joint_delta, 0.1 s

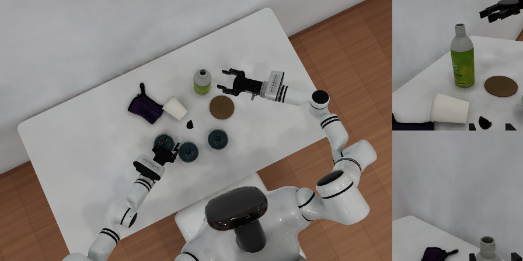R joints 6 99 -94 -63 127 51 -100, 447 -195 215, 69 68 -24, 70 -72 0, 51. L joints -23 -78 155 92 -51 5 9, 344 71 136, 47 -69 -55, -85 -52 -9, 42. Camera 180 49 1402, 13 -6 -99, -46 -89 0

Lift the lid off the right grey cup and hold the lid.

R500500500500500500500499 L471503493544495422501499
